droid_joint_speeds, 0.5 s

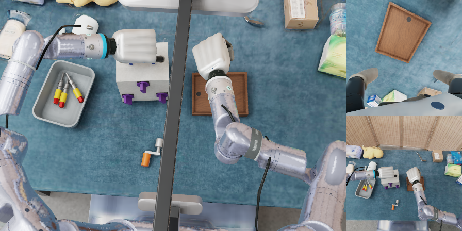R joints 51 -109 58 -107 -14 74 -141, 463 -81 201, 14 -27 -95, 88 47 0, 84, tips 0 83 131, -9 156 141, -17 88 82, -34 80 76, -54 84 76. L joints -45 -96 -93 -55 -113 65 -73, 473 119 191, 16 2 -99, 14 -99 0, 68, tips -8 87 135, 6 145 148, 12 80 78, 30 77 73, 48 81 67. Camera 2 -10 1221, 30 3 -95, 9 -100 0

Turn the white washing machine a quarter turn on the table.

[0.00, 0.00, 0.00, 0.00, 0.00, 0.00, 0.00, 0.05, 0.000, 0.000, 0.000, 0.000, 0.000, 0.000, 0.000, 0.000, 0.000, 0.000, 0.000, 0.000, 0.000, 0.000, 0.000, 0.34, 0.06, 0.19, -0.88, 0.42, -0.59, -0.88, 0.77, 0.000, 0.000, 0.000, 0.000, 0.000, 0.000, 0.000, 0.000, 0.000, 0.000, 0.000, 0.000, 0.000, 0.000, 0.000]
